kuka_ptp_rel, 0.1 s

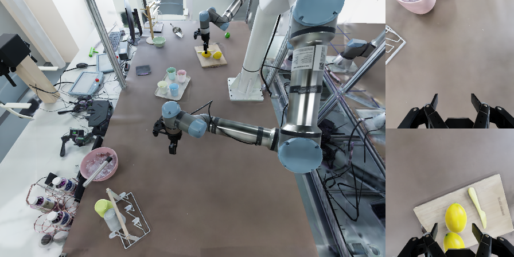R joints 35 -96 117 -75 120 71, 298 -418 85, -14 0 -99, -16 -99 2, 88. L joints -69 -91 -99 -103 -132 -19, 498 635 161, 0 0 -100, -18 -98 0, 87. Camera 400 1125 1028, 1 -58 -82, -100 -2 0

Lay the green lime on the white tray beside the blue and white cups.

R: PTP_REL {A1 0.68, A2 -1.65, A3 1.01, A4 0.33, A5 0.90, A6 -2.78}
R: GRIP(87.2)
L: GRIP(87.6)
